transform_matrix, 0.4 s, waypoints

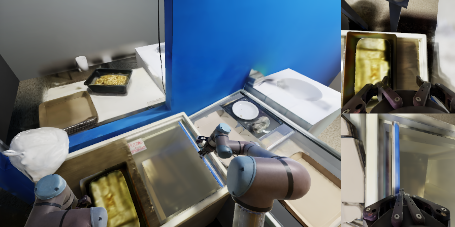R 663 -309 263, 9 29 -95, -27 93 26, 0. L 437 408 441, 9 15 -99, -25 96 12, 87. Camera 105 52 1262, 71 -18 -68, -25 -97 0
right matrix: -0.959 -0.271 0.086 0.663 -0.236 0.927 0.291 -0.309 -0.159 0.259 -0.953 0.263; gripper: 0.000
left matrix: -0.964 -0.251 0.085 0.437 -0.237 0.960 0.149 0.408 -0.119 0.124 -0.985 0.441; gripper: 0.087

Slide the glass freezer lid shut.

right matrix: -0.959 -0.271 0.085 0.671 -0.237 0.928 0.289 -0.338 -0.158 0.257 -0.954 0.261
left matrix: -0.964 -0.251 0.085 0.437 -0.237 0.960 0.149 0.408 -0.119 0.124 -0.985 0.440; gripper: 0.088
